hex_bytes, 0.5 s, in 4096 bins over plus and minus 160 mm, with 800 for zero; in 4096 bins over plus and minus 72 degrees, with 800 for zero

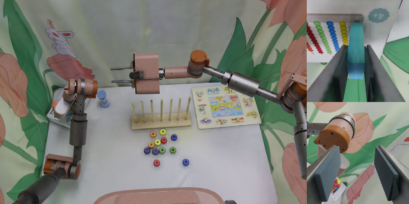R -156 799 534, -100 -1 -4, -3 -63 77, 36. L -419 1058 533, -40 90 15, -37 0 -93, 14. Camera 1171, -2 88 47, 100 2 0

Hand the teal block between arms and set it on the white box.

8067BD7D48287CD7E08758077ED8008097FE7FFA2D
